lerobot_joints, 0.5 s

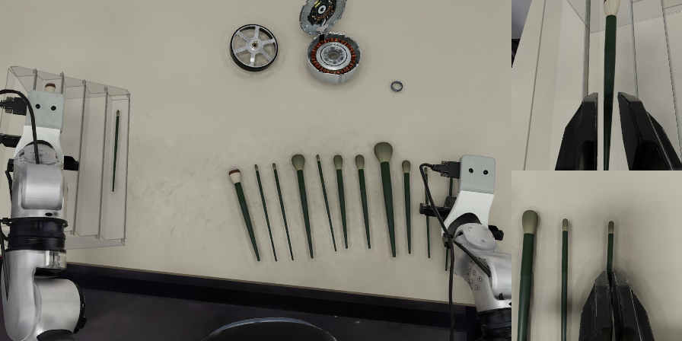R joints -10 -48 0 1 61 46 -20, 334 -307 11, 73 -16 -66, -21 -98 1, 3. L joints -62 44 -25 43 -26 56 -3, 446 315 98, 70 26 -66, 0 -93 -37, 15. Camera 0 4 849, 44 -1 -90, -7 -100 -2
{"right_j1.pos": -9.7, "right_j2.pos": -47.6, "right_j3.pos": -0.3, "right_j4.pos": 0.9, "right_j5.pos": 60.8, "right_j6.pos": 46.2, "right_j7.pos": -20.4, "right_grip.pos": 4, "left_j1.pos": -62.3, "left_j2.pos": 44.2, "left_j3.pos": -25.3, "left_j4.pos": 42.6, "left_j5.pos": -26.4, "left_j6.pos": 56.0, "left_j7.pos": -3.2, "left_grip.pos": 18}

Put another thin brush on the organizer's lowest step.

{"right_j1.pos": -9.9, "right_j2.pos": -49.1, "right_j3.pos": -6.5, "right_j4.pos": -6.7, "right_j5.pos": 70.5, "right_j6.pos": 53.2, "right_j7.pos": -22.9, "right_grip.pos": 0, "left_j1.pos": -63.1, "left_j2.pos": 47.8, "left_j3.pos": -20.2, "left_j4.pos": 29.7, "left_j5.pos": -32.4, "left_j6.pos": 68.1, "left_j7.pos": -3.7, "left_grip.pos": 32}
